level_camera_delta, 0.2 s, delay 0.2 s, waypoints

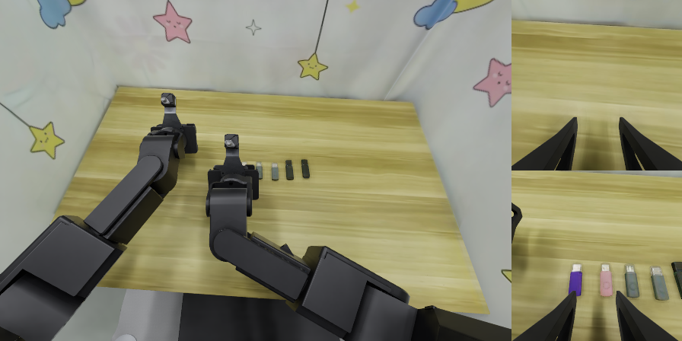R -40 478 263, 0 65 76, 100 -1 1, 39. L -188 495 390, -2 64 77, 100 0 3, 43. Base. Camera 547, 1 88 48, 100 -1 0

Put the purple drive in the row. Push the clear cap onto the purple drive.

R511493482499499501501 L500500500501501499500 B500500500
